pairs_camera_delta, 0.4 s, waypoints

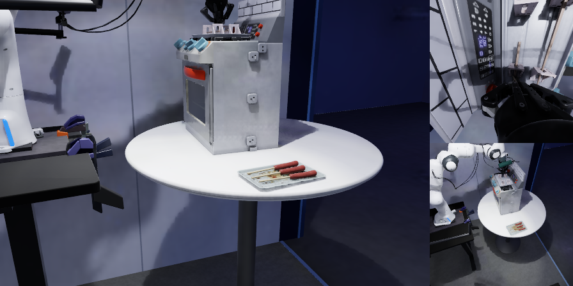R 21 -434 1283, 16 89 42, -94 27 -22, 4. Camera 367, 0 -96 -29

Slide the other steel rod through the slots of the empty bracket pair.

position x=-1 y=-1 z=+0 rotation rx=+0.0 ry=-0.4 rz=-0.1 grip=+10
